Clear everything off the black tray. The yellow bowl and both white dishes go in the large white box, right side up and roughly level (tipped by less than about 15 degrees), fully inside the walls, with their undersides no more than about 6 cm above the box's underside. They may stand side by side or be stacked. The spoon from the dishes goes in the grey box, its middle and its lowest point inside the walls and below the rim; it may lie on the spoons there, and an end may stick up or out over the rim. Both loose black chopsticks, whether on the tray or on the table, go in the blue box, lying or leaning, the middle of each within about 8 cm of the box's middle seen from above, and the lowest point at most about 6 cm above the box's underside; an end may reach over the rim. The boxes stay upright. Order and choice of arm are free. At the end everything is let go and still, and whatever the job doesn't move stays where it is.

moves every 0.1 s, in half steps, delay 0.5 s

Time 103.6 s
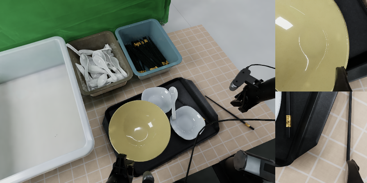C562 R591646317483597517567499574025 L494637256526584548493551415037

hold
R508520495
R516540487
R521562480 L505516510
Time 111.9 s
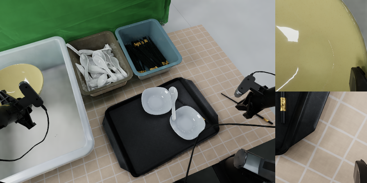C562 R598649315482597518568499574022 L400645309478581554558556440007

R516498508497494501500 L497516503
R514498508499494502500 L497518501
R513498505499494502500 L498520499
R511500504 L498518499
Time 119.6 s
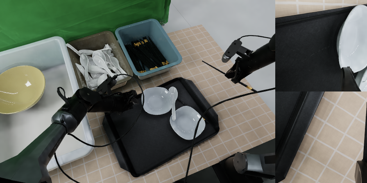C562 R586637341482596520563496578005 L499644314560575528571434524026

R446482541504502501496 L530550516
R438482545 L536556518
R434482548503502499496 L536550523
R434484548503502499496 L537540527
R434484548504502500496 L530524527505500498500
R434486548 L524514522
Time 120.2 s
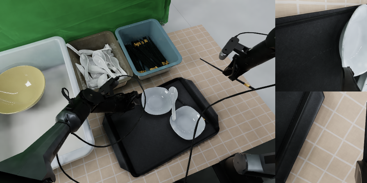C562 R581635345482596521563494578005 L501650314560575527571434525026

R434486549504502501496 L517504517
R434488549506502502496 L513500516
R433490547506502500496 L509496514
R432490549506502500496 L506494511
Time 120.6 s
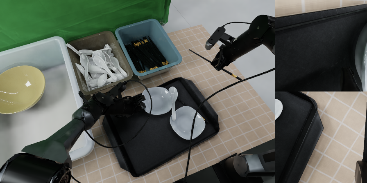C562 R571632352483596523563493577005 L506659316560576526572435525026

R432492549506502500496 L505492510504500500492
R432492549508502501496 L505490510504500500491
R431496546508502501496 L505492510504500500479
R430498548510502502496 L503492510503500499482
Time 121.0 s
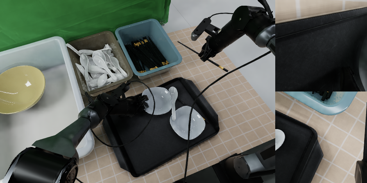C562 R559630361482595526563491577005 L509662318560575527571434525026

R430500548510502502496 L502494507502500501494
R428502547512502502496 L499500502502500501495
R428504547512502502496 L499476502502500501495
R428506547512504502496 L497452501
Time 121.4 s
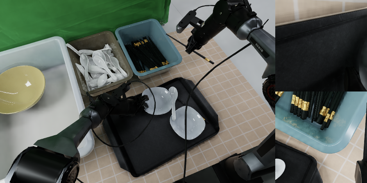C562 R547628370482594530564488576005 L510661318560575528571434525007

R428510547512504502496 L497426501
R427514545512502502496 L499404502
R430526537509502499496 L494392498501498496495
R432536532507502498496 L486390492
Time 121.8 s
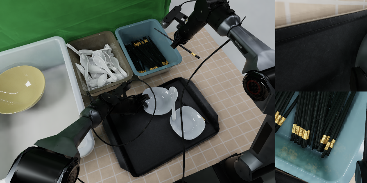C562 R535630377482592534564484575005 L510661319560575528571434525006

R444552517501502498496 L470398488501492496495
R454562504495502496496 L456406485503488497495
R464568499493500495496 L441416481503482497495
R471570497493500495496 L432430476503480497495
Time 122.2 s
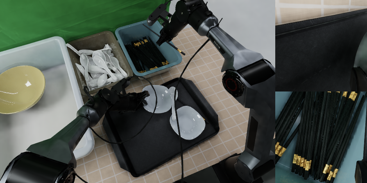C562 R523633384482590540565480574005 L509652319558576529572435525006

R480562501495500496496 L429438473501480496495
R485552505497500497496 L429440473501480496495
R488536508 L427442472501480496495
R492526510 L432446471503482497495
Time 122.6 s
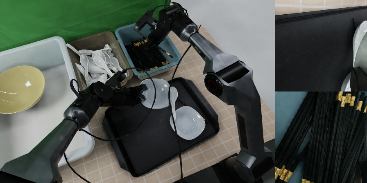C562 R514644386485591538565480574005 L504637317558575532570434527006

R492512510 L450460479501486496495
R495512507502500501496 L459466480501490496495
R496514505 L460470480501490498495
R496512505 L462472481501492498495
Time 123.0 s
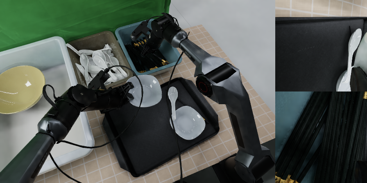C562 R512654385488594533564482575005 L494630314555574538567434534006

R496510505 L467474485503492499495
R496506505 L473476485503494499495
R496506505 L479480488501494498495
R496504505 L481482488
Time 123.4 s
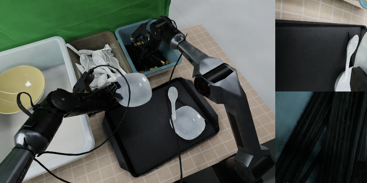C562 R512656385488593534564482575005 L486625311553574543564433538006

R497504503 L481482488501496498495
R499504504 L483482489
R499504504500500500514 L483482489503496499495
R499504502500500500514 L483484489
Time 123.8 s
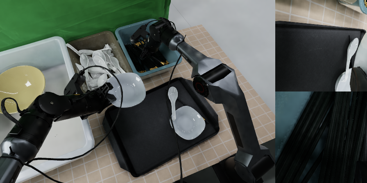C562 R511658386488594533564482575005 L481623309551573545562433540006

R499500502500500500510 L487486491
R499496502 L492486493
R497496501 L496486494
L496486494
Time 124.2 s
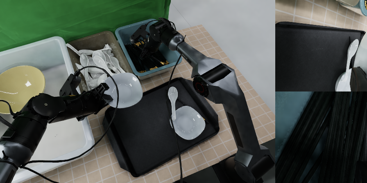C562 R511659386488594533564482575007 L479622308550573546561433541006

L496486494
L496486494
L497490497
L499494497
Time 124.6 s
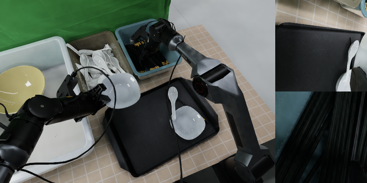C562 R511659386488593533564482575017 L477621308550573546561433541006

hold
hold
hold
hold
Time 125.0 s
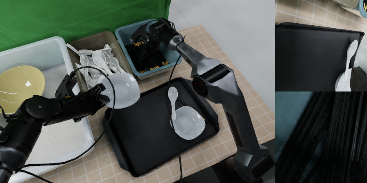C562 R511659386488593533564482575017 L477620307550573547561432541006

L479496494499492497495
L458492486499486497495
L439488481499482497495
L431484478497480497495
L427486474497480497495
L427490472497482497495
